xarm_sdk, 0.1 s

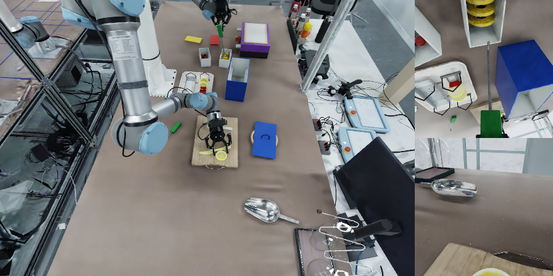R 457 -556 33, 24 -83 -50, -96 -28 0, 68. L 416 236 263, 3 -81 -59, 96 -14 24, 26. Camera 419 -1121 994, -3 57 -82, 100 7 1
right.set_servo_cartesian([456.9, -555.9, 32.6, 179.6, -60.2, -73.4])
right.set_gripper_position(660)
left.set_servo_cartesian([415.8, 236.3, 263.2, 157.5, 50.5, 64.0])
left.set_gripper_position(248)

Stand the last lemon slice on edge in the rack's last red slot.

right.set_servo_cartesian([459.5, -559.6, 30.8, 180.1, -60.1, -73.8])
right.set_gripper_position(655)
left.set_servo_cartesian([415.8, 236.3, 263.2, 157.5, 50.6, 63.9])
left.set_gripper_position(0)
